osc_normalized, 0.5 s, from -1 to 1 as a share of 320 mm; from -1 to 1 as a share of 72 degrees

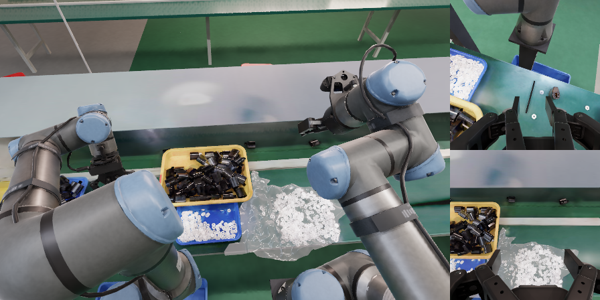R 372 -304 413, 49 2 -87, 3 -100 -1, 87. L 310 321 188, -55 -12 -83, -34 94 9, 39. Camera -89 -11 908, 64 -3 -77, -6 -100 -1

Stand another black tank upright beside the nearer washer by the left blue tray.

[0.000, 0.000, 0.000, 0.000, 0.000, 0.000, -1.00, 0.144, -0.055, -0.052, 0.070, -0.045, -0.016, 0.10]
